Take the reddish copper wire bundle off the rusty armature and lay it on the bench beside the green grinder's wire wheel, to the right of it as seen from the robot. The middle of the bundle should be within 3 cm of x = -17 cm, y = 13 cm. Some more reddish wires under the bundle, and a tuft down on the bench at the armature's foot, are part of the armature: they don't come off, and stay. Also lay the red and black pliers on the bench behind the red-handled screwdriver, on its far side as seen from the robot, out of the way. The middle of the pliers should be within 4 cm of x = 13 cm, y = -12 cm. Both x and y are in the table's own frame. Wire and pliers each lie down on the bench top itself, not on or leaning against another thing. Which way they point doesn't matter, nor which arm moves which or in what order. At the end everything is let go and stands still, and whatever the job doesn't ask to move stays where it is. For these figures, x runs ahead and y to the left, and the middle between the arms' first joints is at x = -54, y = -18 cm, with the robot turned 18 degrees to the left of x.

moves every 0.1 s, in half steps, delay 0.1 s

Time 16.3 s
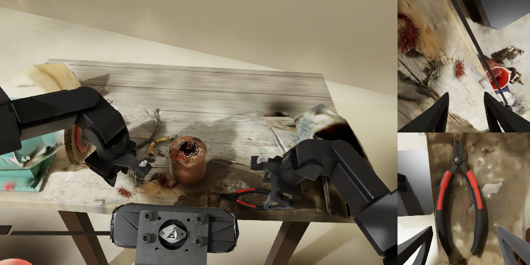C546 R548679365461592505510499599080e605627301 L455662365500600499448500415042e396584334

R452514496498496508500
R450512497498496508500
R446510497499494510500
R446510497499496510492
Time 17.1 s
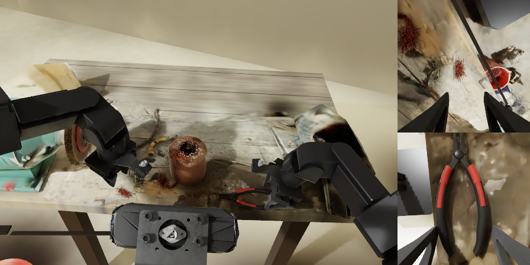C546 R547680365460592504510499600056e604628301 L455662365500600499448500415042e396584334

R458506498498498506485
R472506493498496504485
R484504491498496504485
R484504491498496502485
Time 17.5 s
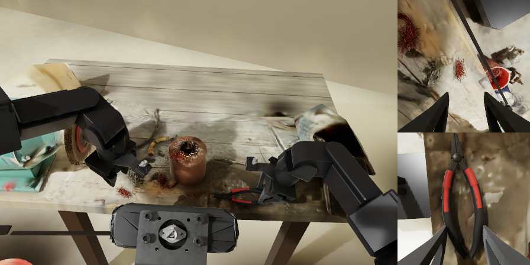C546 R545680366459591505510499600044e603629302 L455662365500600499448500415042e396584334

R486504493498498502492
R486504493498498502492
R486488491498496502492
R486472491
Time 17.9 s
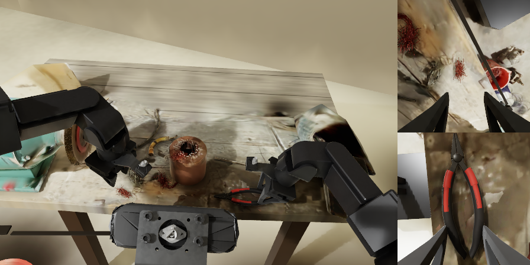C546 R544679365458590503511502599038e603629303 L455662365500600499448500415042e396584334

R494448504
R503426514504496498485
R515436523508498496492
R523466513508498496485e522464505
